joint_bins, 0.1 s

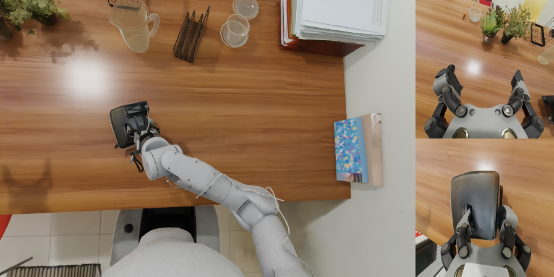R joints -49 -84 25 -91 -47 47 52, 413 133 100, 49 41 -77, 34 -90 -27, 60. L joints 93 24 -43 -106 -36 -4 36, 407 590 239, 89 20 -42, 29 -94 17, 111. Camera 303 16 921, 9 -16 -98, 3 -99 16

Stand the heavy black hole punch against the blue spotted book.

120 131 137 122 116 127 135 42 128 128 128 128 128 128 128 232
